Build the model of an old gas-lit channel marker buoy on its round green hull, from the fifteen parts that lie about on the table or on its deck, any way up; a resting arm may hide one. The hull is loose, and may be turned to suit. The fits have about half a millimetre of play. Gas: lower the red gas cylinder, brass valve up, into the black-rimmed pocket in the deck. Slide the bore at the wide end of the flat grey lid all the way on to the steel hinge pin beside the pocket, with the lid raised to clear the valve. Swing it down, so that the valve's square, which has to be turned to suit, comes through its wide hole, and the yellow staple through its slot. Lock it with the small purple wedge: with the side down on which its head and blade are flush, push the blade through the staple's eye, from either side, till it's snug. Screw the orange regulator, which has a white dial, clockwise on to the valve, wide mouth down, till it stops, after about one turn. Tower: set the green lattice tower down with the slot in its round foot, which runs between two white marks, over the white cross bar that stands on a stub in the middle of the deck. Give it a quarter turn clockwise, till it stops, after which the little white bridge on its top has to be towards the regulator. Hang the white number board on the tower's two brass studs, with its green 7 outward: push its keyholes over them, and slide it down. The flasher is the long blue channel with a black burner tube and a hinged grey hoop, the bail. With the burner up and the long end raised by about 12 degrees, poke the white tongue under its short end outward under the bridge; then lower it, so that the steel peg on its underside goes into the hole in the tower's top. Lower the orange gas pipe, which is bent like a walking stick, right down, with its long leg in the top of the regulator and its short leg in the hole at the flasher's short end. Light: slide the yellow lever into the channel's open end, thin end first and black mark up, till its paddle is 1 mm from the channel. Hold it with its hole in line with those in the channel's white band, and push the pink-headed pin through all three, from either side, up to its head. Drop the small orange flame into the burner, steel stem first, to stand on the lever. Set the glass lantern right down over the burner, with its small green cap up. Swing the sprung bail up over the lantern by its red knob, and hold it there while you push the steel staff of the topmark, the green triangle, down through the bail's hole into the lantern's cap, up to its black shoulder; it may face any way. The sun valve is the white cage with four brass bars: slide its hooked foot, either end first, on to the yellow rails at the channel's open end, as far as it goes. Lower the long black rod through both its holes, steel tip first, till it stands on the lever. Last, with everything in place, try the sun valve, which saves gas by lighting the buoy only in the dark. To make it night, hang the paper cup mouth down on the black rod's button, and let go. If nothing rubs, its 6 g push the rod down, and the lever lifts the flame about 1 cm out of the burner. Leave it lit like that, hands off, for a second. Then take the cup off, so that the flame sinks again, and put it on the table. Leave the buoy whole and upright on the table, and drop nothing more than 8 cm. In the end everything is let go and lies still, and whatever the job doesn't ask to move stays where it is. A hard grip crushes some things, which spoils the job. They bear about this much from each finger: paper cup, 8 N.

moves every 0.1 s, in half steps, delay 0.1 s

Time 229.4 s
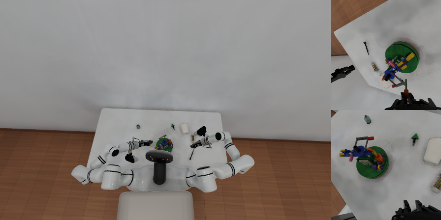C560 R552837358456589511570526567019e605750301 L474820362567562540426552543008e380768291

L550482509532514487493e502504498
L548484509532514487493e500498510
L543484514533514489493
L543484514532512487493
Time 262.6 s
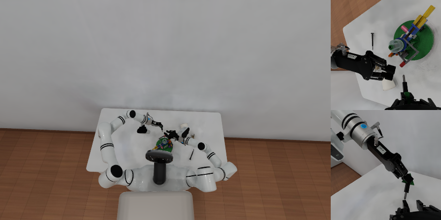C560 R499824382425545548561520576023e590776298 L492819393563577509424559526009e409737345

R500502502512476470500
R500504500512472472500
R500504500510472472500
R502508500508474474500
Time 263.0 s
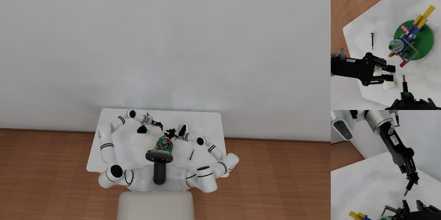C560 R499825382428557539549502587023e592768308 L492819393563577509424559526009e409737345

R502504500510472474500
R502508498508472474500
R500506500508470474500
R500506500507470477500
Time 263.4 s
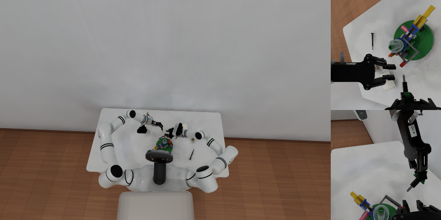C560 R500827382433568529530489595023e591761318 L492819393563577509424559526009e409737345

R500504500507470479500
R502506500505470479500
R502506500505468479500
R498506498505468481500
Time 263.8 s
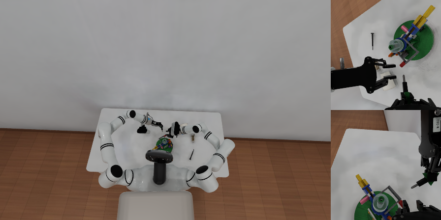C560 R501829382439577518505481598023e586756327 L492819393563577509424559526009e409737345

R497506496504468483500
R497506496504466483500
R498506498502466484500
R495504497502466484500
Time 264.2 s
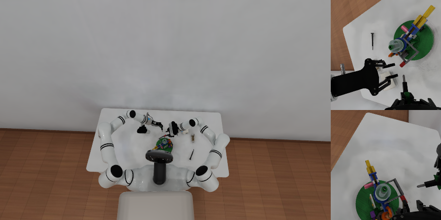C560 R502830381447584507479479595023e579752334 L492819393563577509424559526009e409737345

R496506499502466486500
R495506497500466486500
R497506496500468484500
R493502497501480492500
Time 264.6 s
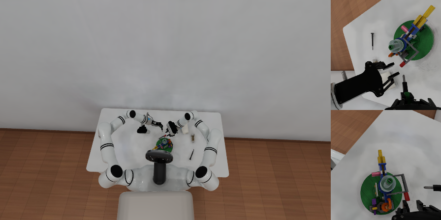C560 R502832381456590496453481586023e569749340 L492819393563577509424559526009e409737345

R493498497500494498500
hold
hold
hold
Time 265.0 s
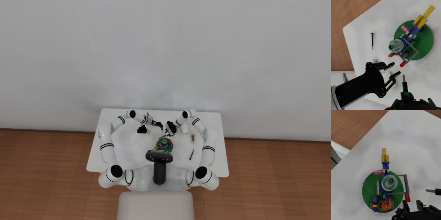C560 R502832381459591494448482584023e564748342 L492819393563577509424559526009e409736345

hold
L501464494514508498493
L504428487528514496493
L500428488534514495493
L498444484536514497493
L500464472534512499493
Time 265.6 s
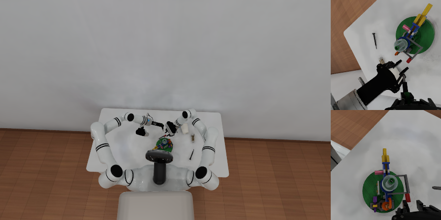C560 R502832381459591494448482584023e564748342 L494808389566573517429554545009e401729342

L503472467534512499493
L507478465536514499493
L511480464536514499493
L515478465534520497493
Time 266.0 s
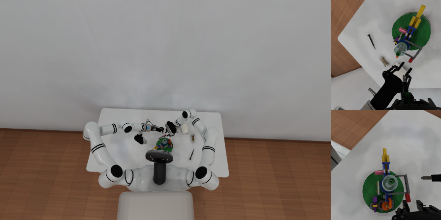C560 R502832381459591494448482584023e564748342 L494806380568569527433542561009e397720339

L524462486525516494493e508478499
L508488499510496498493
L503502481517496504493
L511502464529500502493
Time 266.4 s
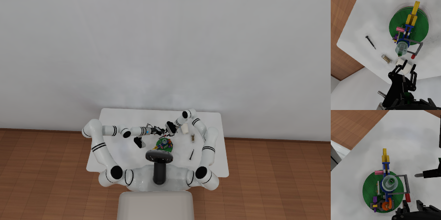C560 R502832381459591494448482584023e564748342 L497802376572562530441532575009e400713339

L505514451535502505493
L495532452536502509493e485578506
L496536462525502506493
L503524479514500500493
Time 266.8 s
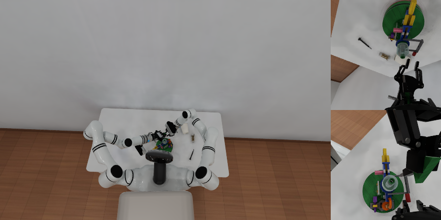C560 R502832381459591494448482584023e564748342 L499804368572556541445510583009e398722340

L504518487512502500493
L501518492512502500493
L501518494510502500493e483554484
L501516496508500501493e483550482
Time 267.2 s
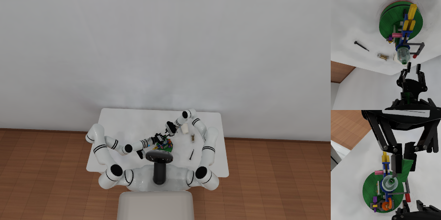C560 R502832381459591494448482584023e564748342 L499807366573552545447501585009e397733339

L499518496504500501493
L499516496506500501493
L500514500510502500493e485546478
L500510498e485534480
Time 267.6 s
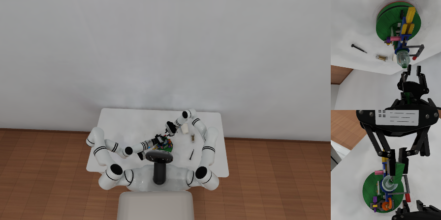C560 R502832381459591494448482584023e564748342 L500810365573549548448495585009e395741337

L496508499
hold
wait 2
R494512499
R491520497
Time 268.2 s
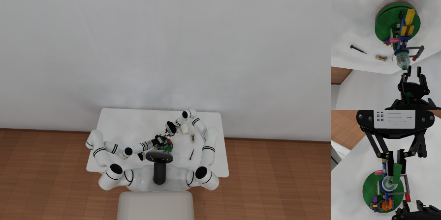C560 R501832381459591493448482584023e564748342 L499811365573549548448494585009e393744335

R490522498
R492518499
R494516499
R498510500
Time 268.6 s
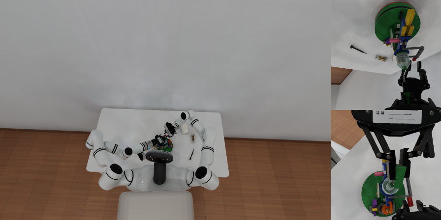C560 R499836380459591493448482584023e562750342 L499811365573549548448494585009e393744335

R498510500
R496514503
R494516501
R496510501
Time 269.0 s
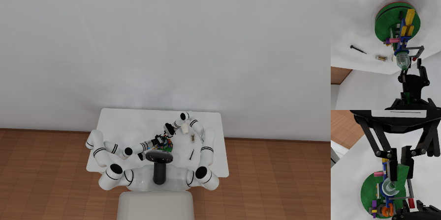C560 R499838380459591493448483584023e561751342 L499811365573549548448494585009e393744335

R498504500500500500485
R500502502500500500485
R500500502500500500491
hold
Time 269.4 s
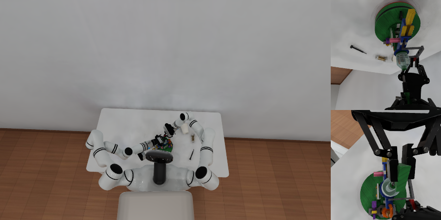C560 R498839380459591493448483584011e561752342 L499811365573549548448494585009e393744335

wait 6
R502488500
R502476498
R503470493
R505470491
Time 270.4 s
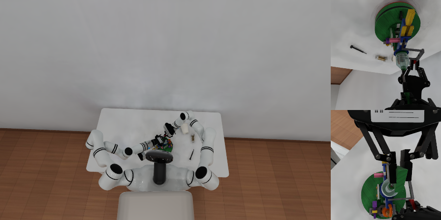C560 R499836380459591493448483584011e562750342 L499811365573549548448494585009e393744335

R510472486
R512474484
R513478482
R515482481
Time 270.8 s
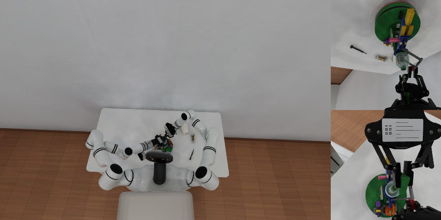C560 R500830377459591493448483584011e567748341 L499811365573549548448494585009e393744335

R515486480
R515490481
R512494486
R507498493
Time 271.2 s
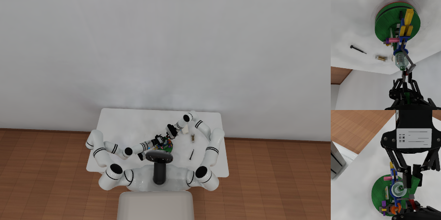C560 R502828373459591493448483584011e572746340 L499811365573549548448494585009e393744335

R507500493
R509500491
R510500488
R510500486
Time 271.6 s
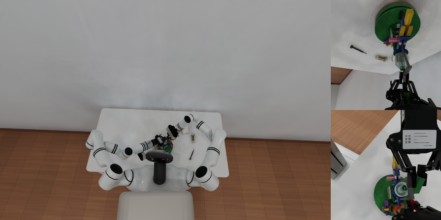C560 R504827371459591493448483584011e575746339 L499811365573549548448494585009e393744335

R509500491
R505500495
hold
hold
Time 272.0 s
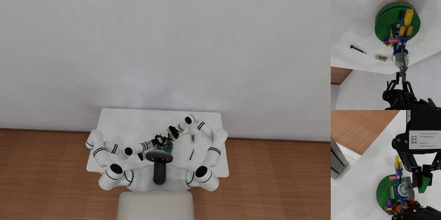C560 R505827369459591493448483584011e576746338 L499811365573549548448494585009e393744335

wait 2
L500504498
L500510498500498502493
L500510498
L500508498e489530479
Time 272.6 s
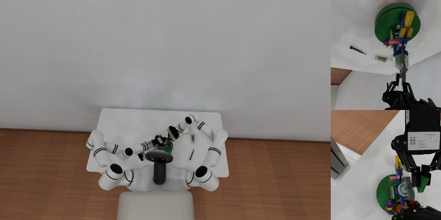C560 R505827369459591493448483584011e577746338 L499812365572549548447494585009e393746335

L500506500e482534472
L495514497
L498512498
L500510500
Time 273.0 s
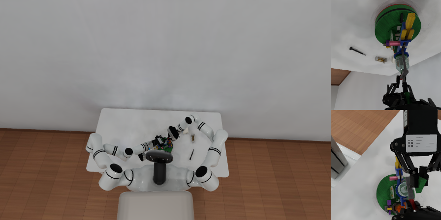C560 R505827369459591493448483584011e577746338 L499813365572549549447493585009e391750331

L500510498e491526479
L500510498e488530474
L498512498
L500512498
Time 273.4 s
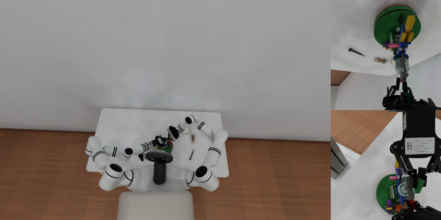C560 R505827370459591493448483584011e577746338 L499815365572549549447493585009e390754328

L500512498
L500510498
L500506498e496516484
L500504498e496512486
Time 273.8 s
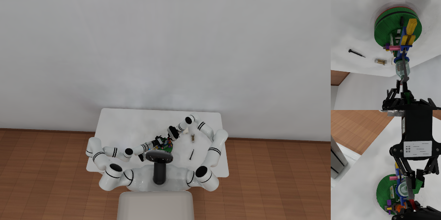C560 R505827370459591493448483584011e577746338 L499817365572549549447493585009e390756327

L497504496
hold
hold
L500502498500500500516
L500502498500500500516
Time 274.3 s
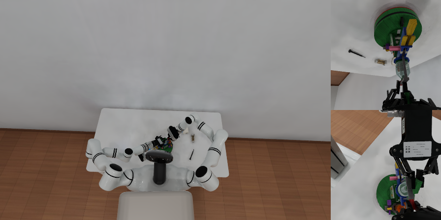C560 R505827369459591493448483584011e577746338 L499817365572549549447493585010e389757326

L500502498500500500513
hold
hold
hold
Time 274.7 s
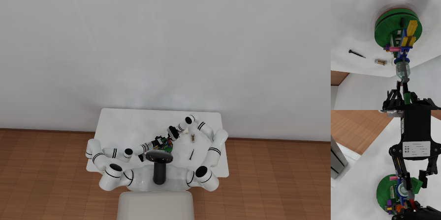C560 R505827369459591493448483584011e577746338 L499817365572549549447493585024e389757325

hold
R500500500500500500516
R500500500500500500516
R500500500500500500510
hold
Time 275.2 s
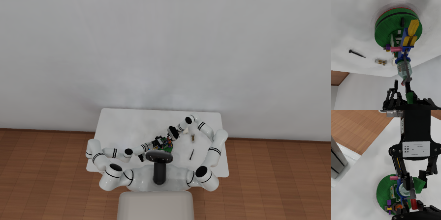C560 R505827369459591493448483584025e577746338 L499817365572549549447493585024e389757325

hold
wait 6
R512476502502498498500 L482494489
R525450504505498495500 L462488475
R528456508516494487509 L449494471491494497500
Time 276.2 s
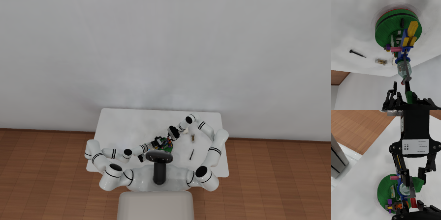C560 R506824369460591493447483583026e577744338 L497816363572549549447493585024e387757323

R525476506523488480509 L446502476481488495500
R523486505527484478505 L453506485474484490500
R521488507529482477500 L460512492470480488500e475488465
R535496505525478478500 L464514491470480488500
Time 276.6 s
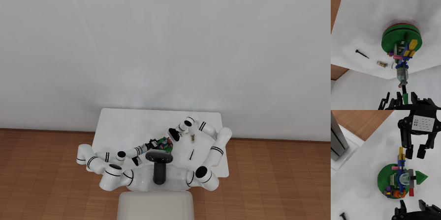C560 R512820370473596506439478576034e580737338 L488816359571552548440509579024e379753315

R545502505523476480500 L468512489470480488500
R562512507521478481500 L466512491470480488500
R568516506518476483500 L469510493472482488500
R551512504511484490500 L477508495481488495500e492476503
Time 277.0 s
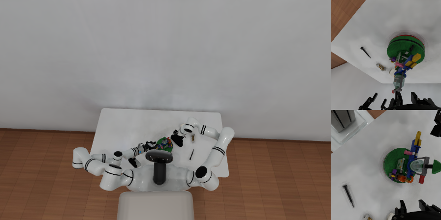C560 R522821372485597518423477560034e583733336 L482819357569556546431531566024e376751310

R551514504511486490500 L477508495481488495500e495474507
R561518505516480487500 L475504498478484491500
R549514501513486490500 L480506499485488494500
R549514501513486490500 L479508497481488495500
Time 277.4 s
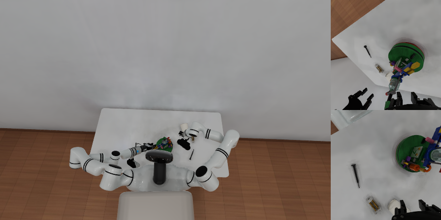C560 R533824373490596526415478547034e590733331 L477821355568559544427544552024e374747309

R559520505520480487500 L475508496474482490500e494472501
R546516499513488490500e528514469 L480504499485488494500
R542518498513486492500 L480506499485490496500
R555524504522480487500 L477508495474480490500
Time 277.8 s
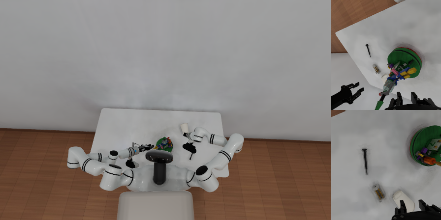C560 R542827374493593537408480534034e595735324 L473822354567562542426555537024e373743309

R566538496524482484500 L471508496472478490500
R554540498526484486500 L469510495470478490500e496472503
R544552493526486486500 L469510499470476490500e497470507
R529562492526488488500 L472508500475480494500
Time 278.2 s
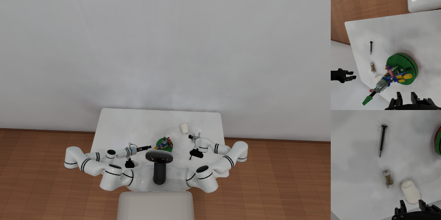C560 R555833377498584554403486518034e601743313 L468825353565565539427567510024e372739308

R519572489529492490500 L473508498474480492500
R514578488529494490500e480618394 L473508498472478492500
R502554484514498496500 L484504500483486496500
R502556484514500496500 L486504502485486496500
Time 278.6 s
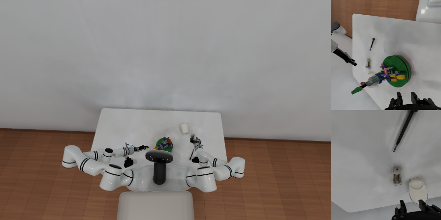C560 R559845377501571571401492509034e601762296 L463827352563569536431571487024e371735308

R504560501529494490500 L480506499477478493500
R504558485515498494500 L484504500485486496500
R500560484513498494500 L486504502485486496500
R504560499529494490500 L482506501476478491500
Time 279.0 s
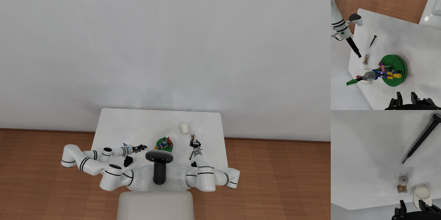C560 R561854377503558581400496506034e593774284 L460828352562571534436571470024e371733308

R504558485515496492500 L486502502485486496500
R494530487 L486504502485486496500e504482514
R496502501 L484504502477478493500
L481506505477478495500
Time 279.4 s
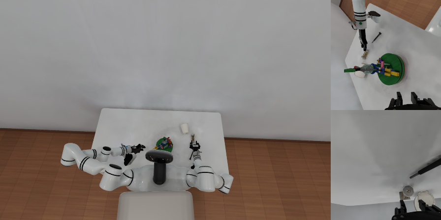C560 R561862376503550586400500504034e586781279 L457829351561573532445567450024e372730310

L483504507475474494500
L483506507475474494500
L483504507475474494500
L485504508475474496500
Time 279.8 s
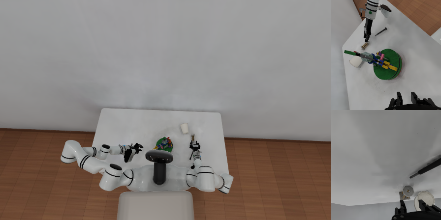C560 R561862376503550586400500504034e586781279 L453831352558576529461557428024e373727313

L487504508477476495500
L490502512477474495500
L487504508475472496500
L490502512477474495500
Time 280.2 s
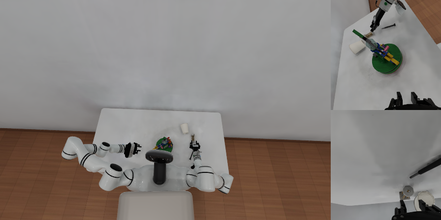C560 R561862376503550586400500504034e586781280 L450833352555579525480542411024e375724316

L490504512477474497500
L490502514479474497500
L494500513479474497500
L491504509477474497500
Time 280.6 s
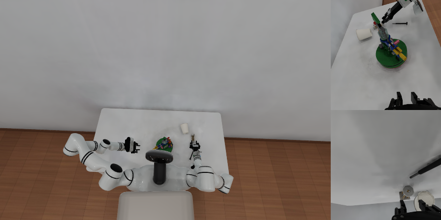C560 R561862376503550586400500504034e586781280 L447834354553582522503524403024e378721320

L493504509482478499500
L493504509480476499500
L493504509479476497500
L494504513479474497500
